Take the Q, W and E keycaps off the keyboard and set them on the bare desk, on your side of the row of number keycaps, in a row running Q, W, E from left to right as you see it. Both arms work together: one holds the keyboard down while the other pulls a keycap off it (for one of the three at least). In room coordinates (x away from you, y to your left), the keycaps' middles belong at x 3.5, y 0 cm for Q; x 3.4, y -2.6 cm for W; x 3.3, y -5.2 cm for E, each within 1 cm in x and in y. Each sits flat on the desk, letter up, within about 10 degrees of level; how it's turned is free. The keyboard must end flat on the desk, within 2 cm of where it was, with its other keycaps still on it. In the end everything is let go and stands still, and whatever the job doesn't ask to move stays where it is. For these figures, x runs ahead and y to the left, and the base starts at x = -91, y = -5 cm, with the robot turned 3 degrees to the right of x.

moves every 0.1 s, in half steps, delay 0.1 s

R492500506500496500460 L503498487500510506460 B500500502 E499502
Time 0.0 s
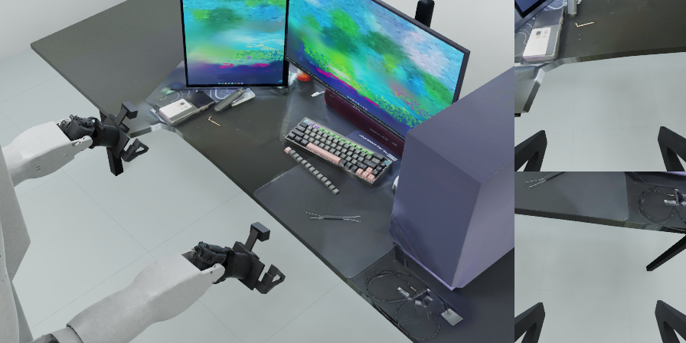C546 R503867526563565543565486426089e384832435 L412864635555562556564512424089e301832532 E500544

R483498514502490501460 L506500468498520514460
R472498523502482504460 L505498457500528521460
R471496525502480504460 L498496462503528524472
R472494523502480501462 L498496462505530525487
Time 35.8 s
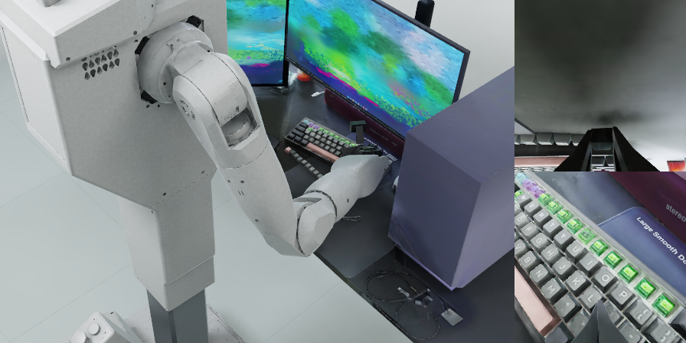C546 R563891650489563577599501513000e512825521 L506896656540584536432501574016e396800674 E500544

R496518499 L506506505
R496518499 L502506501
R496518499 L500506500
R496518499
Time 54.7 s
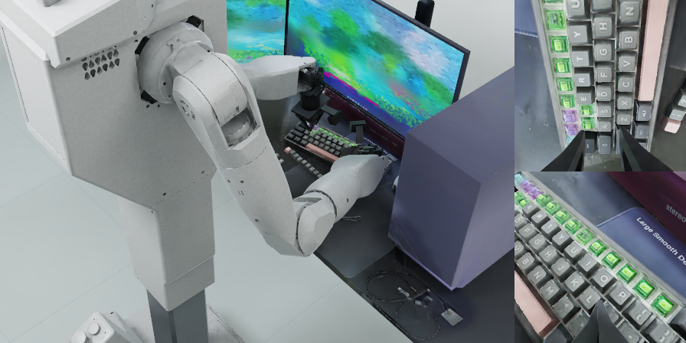C546 R563891650489562577599501513000e512825521 L534884672509599511438514423027e427824632 E500544

R497520497 L521496513e526498485
R496518499 L519500503
R496518499 L514504499
R497518497 L510508498
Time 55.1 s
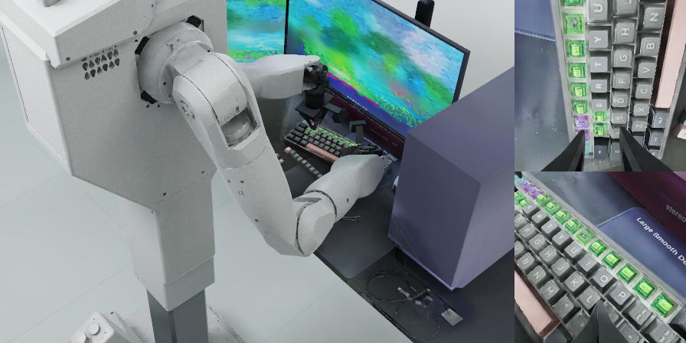C546 R563891650489562577599501513000e512825521 L537885674509599510439514422027e431823631 E500544

R497520497 L510508498
R497520497 L511508499
R497518497 L511504499
R497518497 L510498501
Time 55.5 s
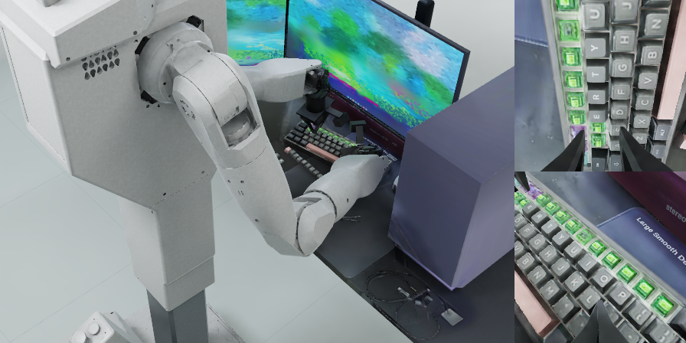C546 R563891650489562577599501513000e512825521 L538887673508599510439513422027e433823630 E500544

R497518497 L507494504
R497520497 L506494505
R497520497 L505494504
R496518499 L505494504
R497518497 L504496501
R497520497 L503496503
R497520497
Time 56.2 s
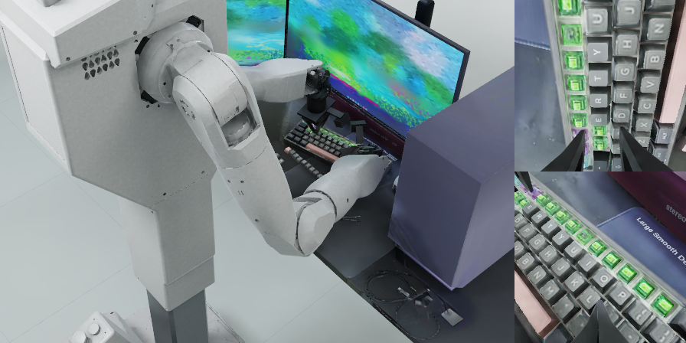C546 R563891650489562577599501513000e512825521 L539887673509599511439514422027e433823629 E500544

R497518497 Le502502491
R497518497 Le502502491
R497520497 L502502494
R496520499 L498502499
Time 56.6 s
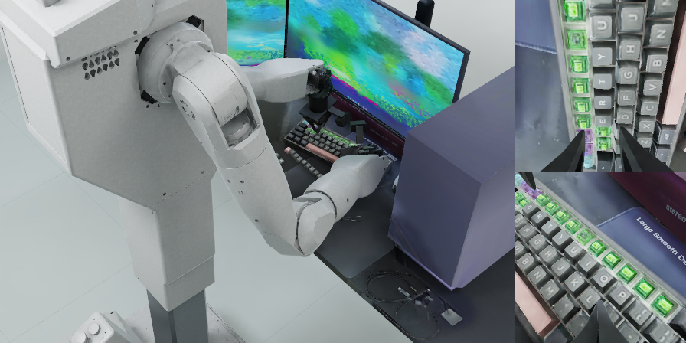C546 R563891650489562577599501513000e512825521 L540887673509599511439515423027e434823629 E500544

R496518499 L496502502
R497518497
R496518499
R497520497
R497518497
R497518497
R497518497
R497518497
R497518497 L501506498500500500495
R497518497 L503512500498500499495
R497520497 L503510497
R497518497 L501510498
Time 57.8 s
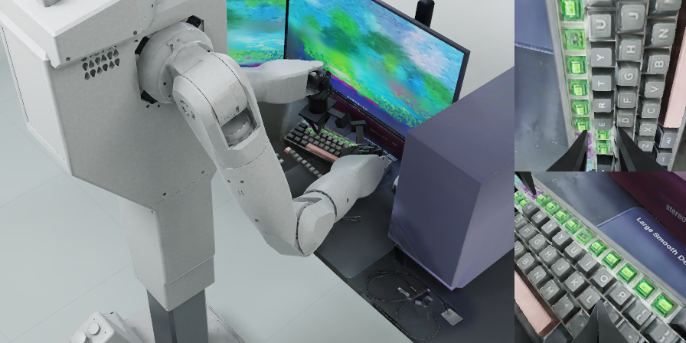C546 R563891650489562577599501513000e512825521 L539888674509599512438515423023e434823628 E500544

R496518499 L503512497
R496518499 L503514497
R497520497 L504512498
R497518497 L504508498
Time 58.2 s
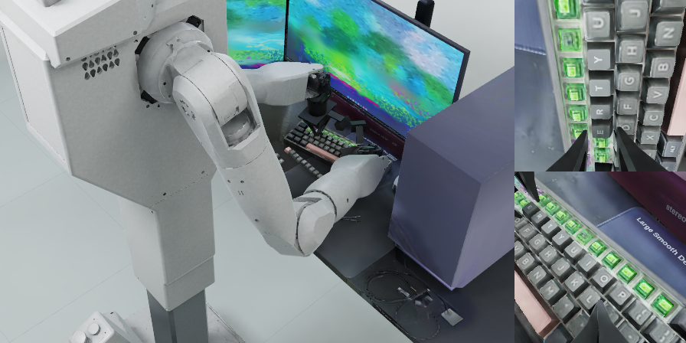C546 R563891650489562577599501513000e512825521 L539891674509599511438515423023e435823628 E500544

R497520497 L505504497
R496520499 L504502498
R496518499 L504502498
R497518497
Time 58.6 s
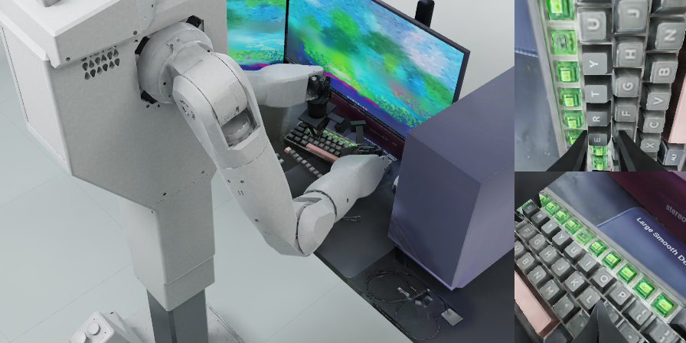C546 R563891650489562577599501513000e512825521 L539892673509599511438514423023e435823627 E500544

R497520497 L504498498
R497520497 L504498498
R496518499 L504498498
R497520497 L504498498
R497520497
R496518499
